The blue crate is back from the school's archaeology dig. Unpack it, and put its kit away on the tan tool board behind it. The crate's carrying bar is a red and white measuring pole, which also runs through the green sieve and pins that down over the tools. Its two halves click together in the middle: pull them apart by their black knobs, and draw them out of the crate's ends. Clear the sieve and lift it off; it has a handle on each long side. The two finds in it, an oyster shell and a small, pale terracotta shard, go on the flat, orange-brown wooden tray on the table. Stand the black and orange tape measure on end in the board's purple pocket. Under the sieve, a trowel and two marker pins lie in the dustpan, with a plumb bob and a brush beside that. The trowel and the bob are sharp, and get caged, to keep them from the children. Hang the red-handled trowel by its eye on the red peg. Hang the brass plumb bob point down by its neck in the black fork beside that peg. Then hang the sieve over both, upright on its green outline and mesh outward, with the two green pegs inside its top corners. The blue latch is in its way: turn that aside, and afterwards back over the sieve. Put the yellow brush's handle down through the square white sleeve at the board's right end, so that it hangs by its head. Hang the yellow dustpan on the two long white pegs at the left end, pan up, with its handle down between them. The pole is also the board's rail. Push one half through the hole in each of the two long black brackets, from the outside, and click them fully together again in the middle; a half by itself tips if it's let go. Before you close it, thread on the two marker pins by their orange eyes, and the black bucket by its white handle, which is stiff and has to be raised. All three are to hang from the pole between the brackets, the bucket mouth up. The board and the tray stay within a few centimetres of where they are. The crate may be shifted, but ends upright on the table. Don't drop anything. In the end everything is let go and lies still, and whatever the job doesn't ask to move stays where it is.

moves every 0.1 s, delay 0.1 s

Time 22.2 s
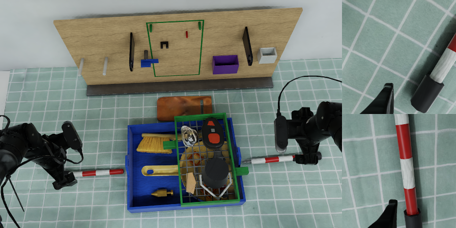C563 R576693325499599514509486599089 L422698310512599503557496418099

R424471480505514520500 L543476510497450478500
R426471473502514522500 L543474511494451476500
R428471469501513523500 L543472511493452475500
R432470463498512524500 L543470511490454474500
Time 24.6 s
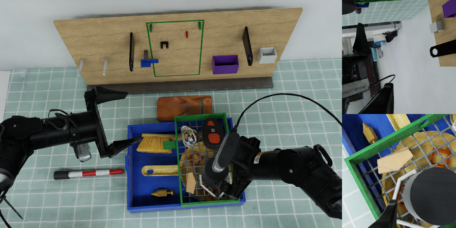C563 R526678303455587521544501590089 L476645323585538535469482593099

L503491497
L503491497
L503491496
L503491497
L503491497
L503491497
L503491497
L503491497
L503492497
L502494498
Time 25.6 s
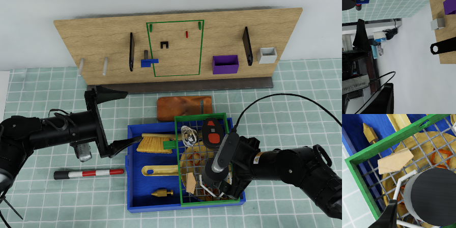C563 R526678303455587521544501590089 L476644323586537535469483594099

L501497499
hold
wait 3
R498508501
R495516502500499500500
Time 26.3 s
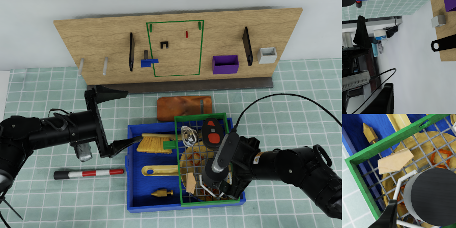C563 R526678303455587521544501590089 L476643322587536535469482594099

R493523503
R492524504
R493521504501498500500
R494518504
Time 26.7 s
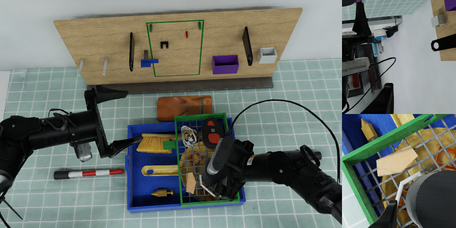C563 R524685303455587520544502590089 L476643322587536535469482594099

R495514503
R496512503
R498507502
R499503501
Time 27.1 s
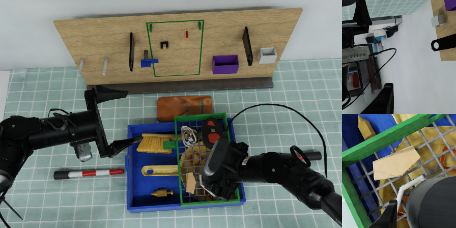C563 R522690304454587520542501591089 L476643322587536535470482594099

hold
hold
hold
R500500499500499500460
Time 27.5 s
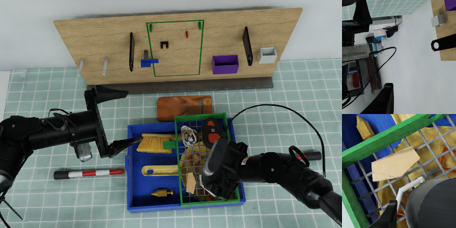C563 R522691305454587520542501591089 L476643322587536535470482594099

R500500500500499500460
R500500500500500500460
R500500499500500500460
R500499500500500500460
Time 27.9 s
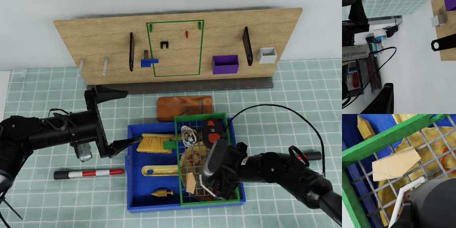C563 R522691305454586520542501591065 L476642322587536535470482594099

R500500500500500500460
R500484500
R500468499
R498459500497503503490
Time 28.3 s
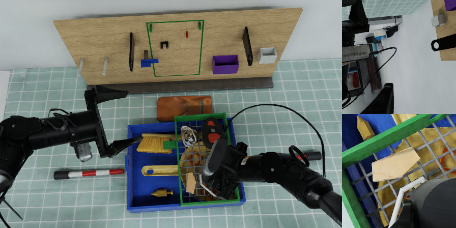C563 R522689305454586521542501591065 L476642322587536535470482594099

R495456500495506506490
R488464502487515513490
R484470506481524518490
R480474510476530523490
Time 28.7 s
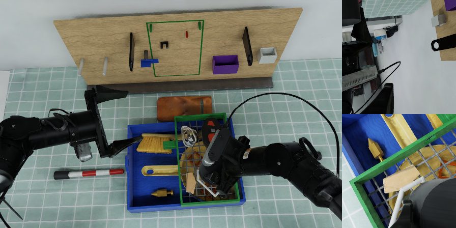C563 R519678305449584518550512586065 L476642322587536535470482594099

R477475513472532526490
R477474517471532528490
R478472520471532528490
R480469524471531529490
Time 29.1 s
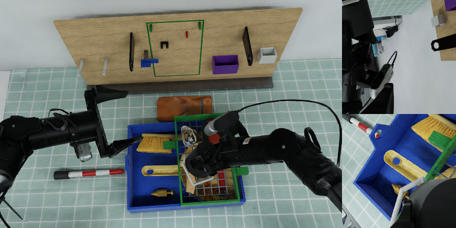C563 R512672309434574516568549555065 L476642322587536535470482594099

R482467527471530530490
R485465530472528531490
R488463532472527531490
R492462534473526531490
